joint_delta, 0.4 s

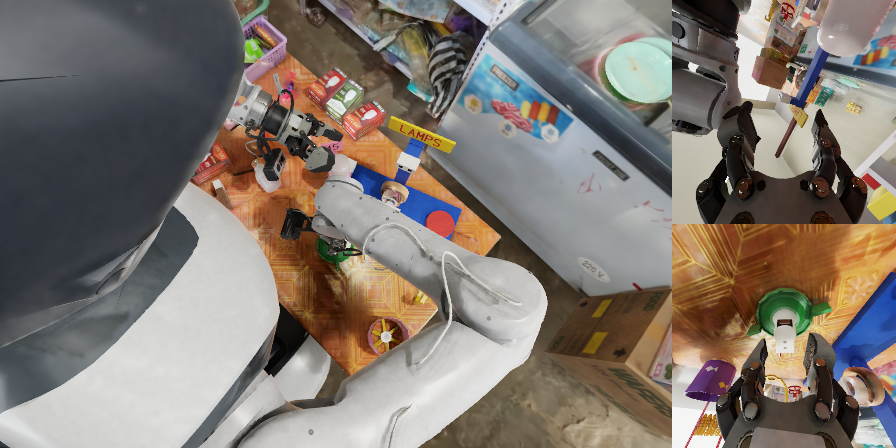R joints 2 -74 -33 -102 -30 -24 57, 285 -35 64, 0 0 -100, 85 52 0, 53. L joints 14 -22 11 -120 -175 10 -2, 371 63 272, 37 -87 -33, 79 48 -39, 73. Camera 128 -177 925, 20 19 -96, 71 -71 1

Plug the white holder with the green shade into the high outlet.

R483494492516485501488501 L500500500500500500500501
